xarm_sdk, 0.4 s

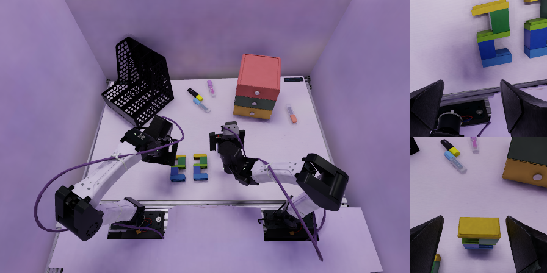R 310 -52 148, 98 9 -15, 9 -100 0, 82. L 198 194 135, 35 -8 -93, -18 -98 2, 74. Camera -185 8 952, 52 2 -86, 0 -100 -2
right.set_servo_cartesian([310.2, -52.4, 147.9, -179.4, -81.2, 4.5])
right.set_gripper_position(848)
left.set_servo_cartesian([198.5, 194.0, 135.2, 178.9, -21.1, -9.8])
left.set_gripper_position(761)

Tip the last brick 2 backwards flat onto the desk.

right.set_servo_cartesian([310.9, -53.8, 148.7, -179.9, -81.0, 4.9])
left.set_servo_cartesian([206.5, 208.7, 148.4, 179.9, -28.6, -11.6])
